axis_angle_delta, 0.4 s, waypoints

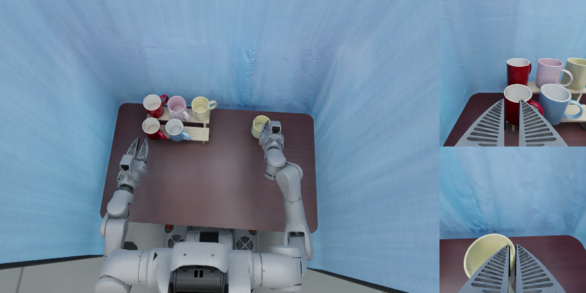R 594 -269 140, 77 -7 -64, -8 -100 1, 9. L 474 299 190, 92 -6 -39, -6 -100 0, 24. Camera 67 -41 1412, 31 0 -95, 2 -100 1

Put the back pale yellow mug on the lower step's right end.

right position: -3.4 15.8 2.8; rotation: 0.00 0.03 1.00 17.5; gripper: 0.0
left position: 0.0 0.0 0.0; rotation: -0.41 0.90 0.11 0.1; gripper: 2.6
